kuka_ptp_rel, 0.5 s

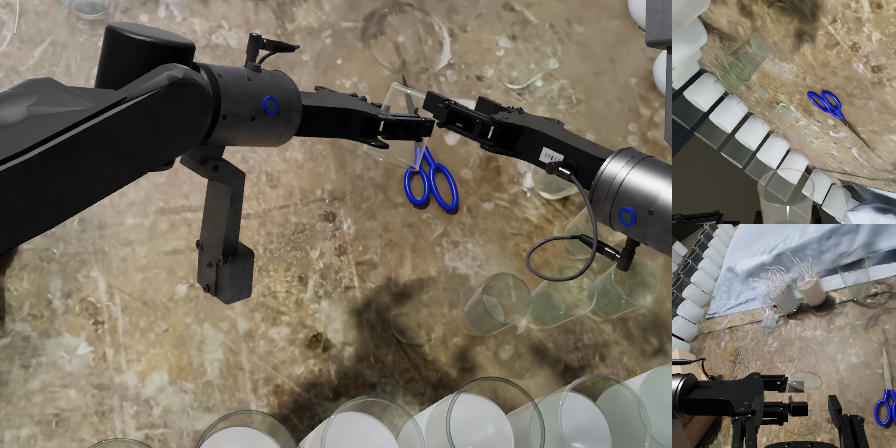R joints -19 57 25 -118 102 50 -14, 449 -291 262, 71 45 -54, 15 -85 -51, 62. L joints -72 4 89 -62 72 -29 3, 473 -253 202, 15 -86 -49, 68 45 -58, 45. Camera 142 2 864, 33 -25 -91, -17 -96 21

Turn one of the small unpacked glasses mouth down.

R: PTP_REL {A1 -1.22, A2 1.78, A3 -0.46, A4 0.04, A5 0.41, A6 -2.00, A7 0.56}
R: GRIP(61.2)
L: PTP_REL {A1 -8.92, A2 -1.10, A3 13.61, A4 -1.50, A5 40.04, A6 20.97, A7 15.12}
L: GRIP(0.0)
